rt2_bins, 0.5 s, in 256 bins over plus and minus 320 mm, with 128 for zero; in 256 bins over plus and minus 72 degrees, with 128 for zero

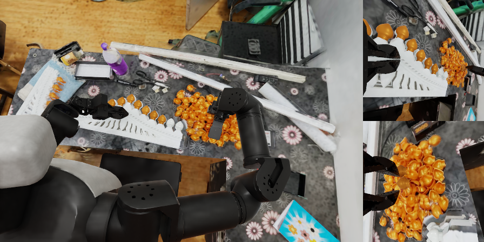R 407 -432 90, 16 -3 -99, 17 99 0, 39. L 355 13 65, 15 -63 -76, -97 -23 0, 0. Camera 116 -305 1019, 24 4 -97, 13 -99 -1

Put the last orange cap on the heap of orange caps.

0 128 131 128 128 128 128 145 128 128 128 128 128 128 254
